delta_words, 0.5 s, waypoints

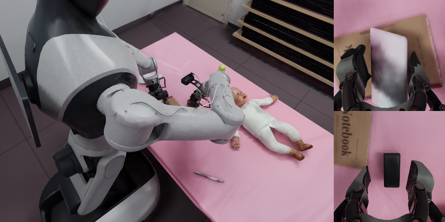R 147 825 688, -35 86 37, 73 0 69, 60. L -36 845 625, 29 76 -59, -94 9 -34, 62. Camera 900, 0 81 59, 100 0 0

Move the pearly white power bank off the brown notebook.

R left 36 up 16 near 48 tipaway 6 cw 1 tipleft 2 open 12 L right 36 up 3 away 73 ccw 15 close 24
